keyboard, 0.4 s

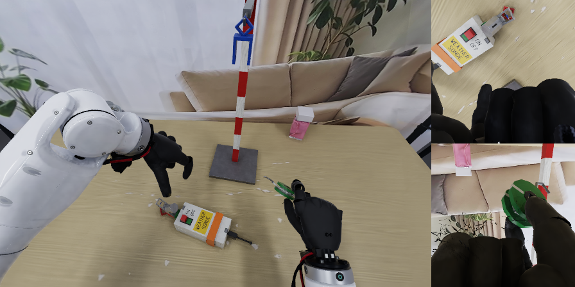R 181 441 234, -50 35 79, -48 65 -59, 19, tips 13 -134 200, 20 -152 190, -4 -128 129, 4 -129 100, 23 -132 101. L -120 424 264, 8 84 -53, 36 47 80, 66, tips -40 117 201, -22 199 197, -21 139 96, -6 135 87, 10 128 81. Camera 621, -1 74 68, 100 1 0

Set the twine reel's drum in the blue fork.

R> a44 r12 s10 i2 q6 l3 x19 L> d14 r9 k5 q1 l3 z4
